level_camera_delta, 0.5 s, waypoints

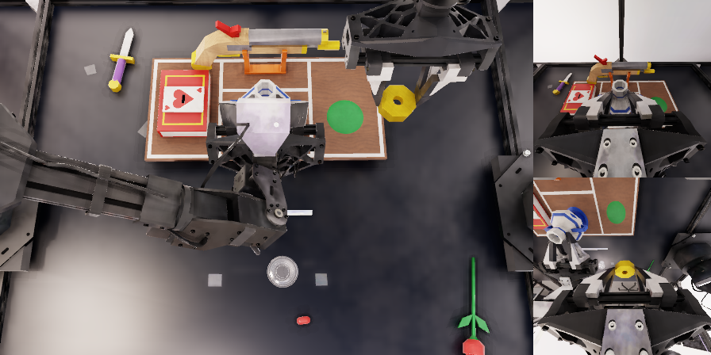R 157 470 236, -2 96 -27, 100 2 0, 42. L -6 555 270, 1 41 91, 100 -1 -1, 30. Camera 693, -1 96 27, 100 1 0

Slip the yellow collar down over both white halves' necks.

R394502551501500500487 L500500500500500500487
